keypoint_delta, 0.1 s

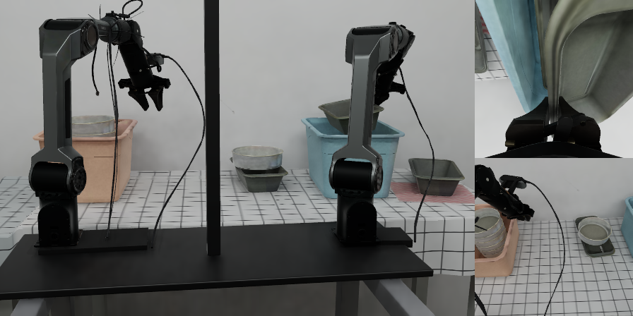R 370 182 1496, -14 83 54, -99 -12 -8, 9. L -229 174 1448, 21 87 46, -93 3 37, 35. Camera 414, 0 22 98, 100 0 0

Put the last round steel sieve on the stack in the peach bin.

R504540504489501495507502497 L551505508511496507514497492
